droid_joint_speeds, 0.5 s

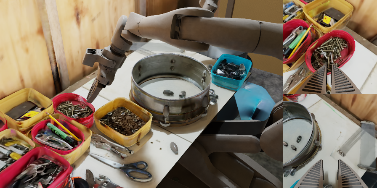R joints 47 -69 -130 -109 91 -61 13, 535 -263 216, 30 26 -92, 64 -77 0, 41. L joints -16 31 125 -68 -166 8 59, 718 289 108, 38 28 -88, 59 -80 0, 11. Camera 49 1015 881, 40 -68 -61, -86 -51 0

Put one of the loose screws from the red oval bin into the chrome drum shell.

[0.00, 0.00, 0.00, 0.00, 0.00, 0.00, 0.00, 0.65, 0.05, -0.04, 0.01, 0.06, 0.01, -0.05, -0.02, 0.90]
